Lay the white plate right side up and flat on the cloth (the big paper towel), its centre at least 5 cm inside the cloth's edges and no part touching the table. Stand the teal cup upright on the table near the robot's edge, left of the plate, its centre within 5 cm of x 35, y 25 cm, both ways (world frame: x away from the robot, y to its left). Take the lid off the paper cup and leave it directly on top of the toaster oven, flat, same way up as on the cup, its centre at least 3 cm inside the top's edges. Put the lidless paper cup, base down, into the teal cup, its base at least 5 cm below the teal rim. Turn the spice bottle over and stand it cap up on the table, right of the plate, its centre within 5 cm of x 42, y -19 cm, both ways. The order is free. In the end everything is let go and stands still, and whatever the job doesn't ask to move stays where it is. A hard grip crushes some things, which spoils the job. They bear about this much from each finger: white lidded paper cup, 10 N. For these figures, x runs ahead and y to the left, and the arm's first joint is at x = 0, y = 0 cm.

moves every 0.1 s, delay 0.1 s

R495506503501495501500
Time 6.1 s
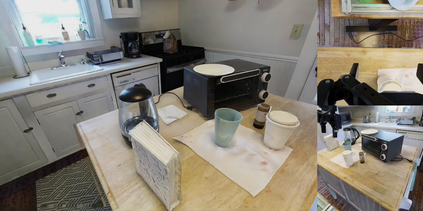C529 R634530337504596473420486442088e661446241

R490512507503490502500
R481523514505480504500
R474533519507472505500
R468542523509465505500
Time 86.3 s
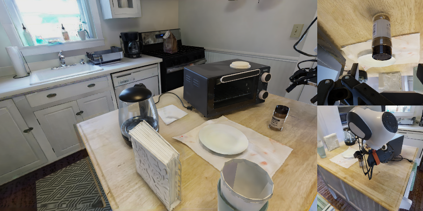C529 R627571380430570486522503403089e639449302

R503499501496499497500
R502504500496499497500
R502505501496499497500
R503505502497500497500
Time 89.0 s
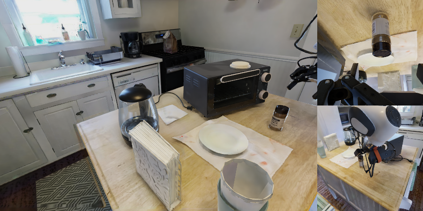C529 R628569380431571483523499403089e639449302

hold
hold
hold
hold
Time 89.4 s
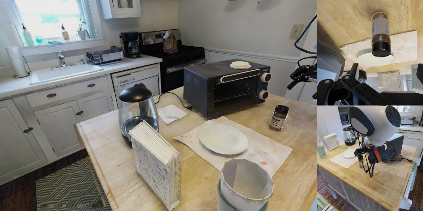C529 R628569380431571483523499403089e639449302

done
